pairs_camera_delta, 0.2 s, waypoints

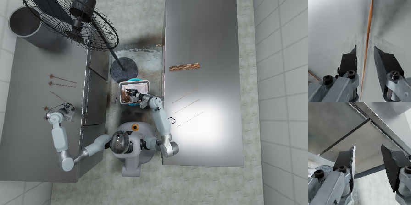R -235 -100 1173, -84 -36 41, 2 -77 -64, 29. L -802 22 1298, -24 -34 91, -52 84 18, 19. Camera 2109, 0 -11 -99

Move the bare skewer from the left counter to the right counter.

R: position x=+0 y=+0 z=+0 rotation rx=-0.1 ry=+0.0 rz=+0.0 grip=+1 | L: position x=+0 y=+1 z=+7 rotation rx=+0.0 ry=+0.1 rz=+0.1 grip=-1
